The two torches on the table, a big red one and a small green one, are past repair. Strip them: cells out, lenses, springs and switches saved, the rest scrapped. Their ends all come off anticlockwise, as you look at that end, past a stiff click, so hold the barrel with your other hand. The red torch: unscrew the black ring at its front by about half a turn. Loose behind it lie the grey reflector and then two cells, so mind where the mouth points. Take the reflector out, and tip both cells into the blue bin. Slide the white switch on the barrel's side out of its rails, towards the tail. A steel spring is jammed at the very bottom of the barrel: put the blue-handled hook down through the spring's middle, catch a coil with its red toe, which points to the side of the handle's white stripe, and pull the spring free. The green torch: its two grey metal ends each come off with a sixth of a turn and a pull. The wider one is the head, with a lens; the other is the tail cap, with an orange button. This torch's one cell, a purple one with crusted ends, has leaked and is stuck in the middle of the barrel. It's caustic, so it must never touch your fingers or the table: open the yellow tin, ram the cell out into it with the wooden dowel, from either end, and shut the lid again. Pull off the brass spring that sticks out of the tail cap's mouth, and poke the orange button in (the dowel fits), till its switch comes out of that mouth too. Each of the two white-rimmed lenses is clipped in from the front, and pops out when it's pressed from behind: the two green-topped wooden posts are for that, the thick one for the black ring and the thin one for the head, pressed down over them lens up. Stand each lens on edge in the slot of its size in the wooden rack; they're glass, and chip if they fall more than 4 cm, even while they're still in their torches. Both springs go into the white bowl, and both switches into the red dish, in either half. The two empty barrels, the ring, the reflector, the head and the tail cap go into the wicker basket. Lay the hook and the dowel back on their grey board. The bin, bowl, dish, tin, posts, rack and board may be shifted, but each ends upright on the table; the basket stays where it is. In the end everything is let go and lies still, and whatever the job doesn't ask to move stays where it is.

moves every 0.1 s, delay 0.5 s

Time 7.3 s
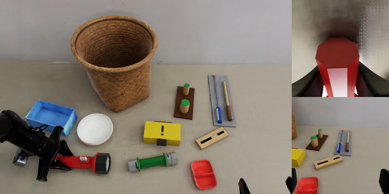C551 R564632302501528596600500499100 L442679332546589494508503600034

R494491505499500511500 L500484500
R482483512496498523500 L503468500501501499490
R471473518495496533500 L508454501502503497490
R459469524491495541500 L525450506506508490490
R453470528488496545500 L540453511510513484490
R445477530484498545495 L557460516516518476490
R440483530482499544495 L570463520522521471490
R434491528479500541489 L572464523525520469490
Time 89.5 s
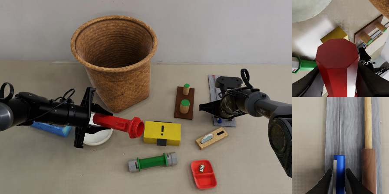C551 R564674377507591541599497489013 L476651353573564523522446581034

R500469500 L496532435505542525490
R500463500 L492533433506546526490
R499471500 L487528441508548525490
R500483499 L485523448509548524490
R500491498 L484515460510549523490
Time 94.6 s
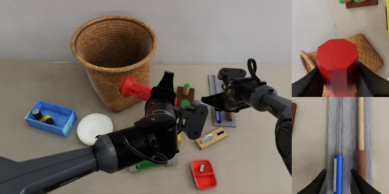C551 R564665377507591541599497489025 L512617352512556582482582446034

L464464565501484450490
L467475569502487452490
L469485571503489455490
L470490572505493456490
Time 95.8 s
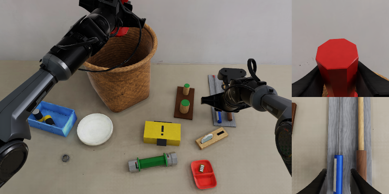C551 R564665377507591541599497489025 L485586412522521595595518474034

L501546501483501502490
L500544502484500502490
L499541503485499502490
L499540502485499501490
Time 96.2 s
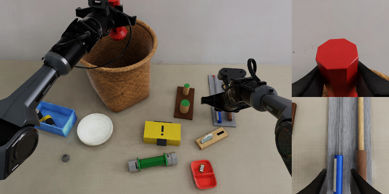C551 R564665377507591541599497489025 L480599422522527594597501477034

L499539500485500501490
L499533498487501500490
L499526498489501500490
L499512500494500499490
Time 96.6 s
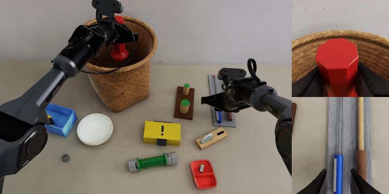C551 R564665377507591541599497489025 L481618421521547586597501476034

L498499501
L498492502
L498489503503500497490
L498489503503500497490
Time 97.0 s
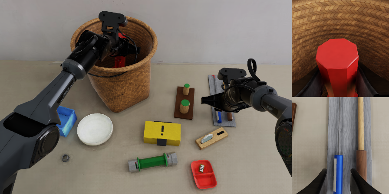C551 R564665377507591541599497489025 L482633420519561577597501475034

L498489503503499497490
L499487502502499498490
L499489501
L500492501
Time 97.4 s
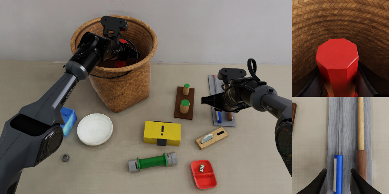C551 R564665377507591541599497489025 L481639419518567572597501475034

L500498500
hold
hold
L500503499
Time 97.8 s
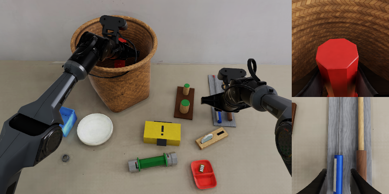C551 R564665377507591541599497489025 L481637420519566573597500475034

L500503500
L500503500
L500503500
L500503500
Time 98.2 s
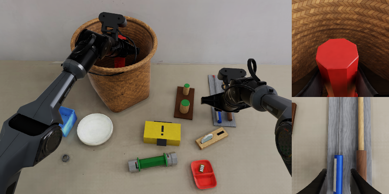C551 R564665377507591541599497489025 L481635420519565574597500475034

L500503500
L500503500
L500503500
L500502500
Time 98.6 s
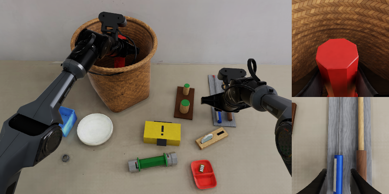C551 R564665377507591541599497489025 L481635420519565574597500475034

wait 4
L500501500500500500518
L500501500500501500518
L500491501504500499515
L499481502507499498500
L499457502514499496500
L499435502520499495500
L500419500526500494500
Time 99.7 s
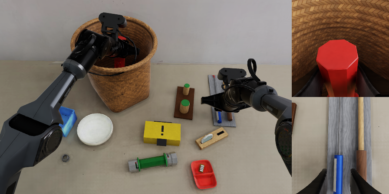C551 R564665377507591541599497489025 L481636420519565573597500475042

L500411498529500493500
L498414495527500494500
L497419493525500495500
L486436481516499501500
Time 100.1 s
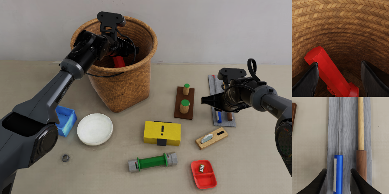C551 R564665377507591541599497489025 L481631421520560578597499476051

L476453470507498505500
L463477457496497511500
L456494448489496514500
L452513443483496517500
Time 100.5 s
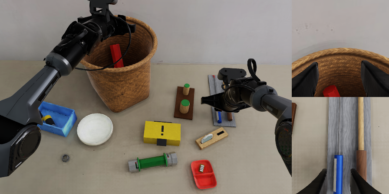C551 R564665377507591541599497489025 L479604422523533592597499476051

L454525440480497516500
L460536441478498515500
L464543442477498513500
L469551447476498512500
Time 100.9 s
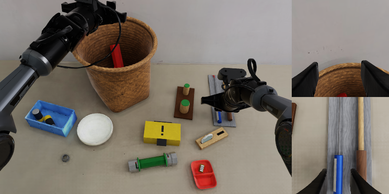C551 R564665377507591541599497489025 L472589412520527594597505477051

L472557450475497510500
L475563455474496508500
L477567459474496507500
L481569461474496505500
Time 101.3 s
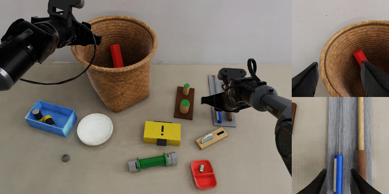C551 R564665377507591541599497489025 L457597393511549587596518477051

L483569462474496504500
L486570461473496502500
L488572459471496501500
L491573455470496500500
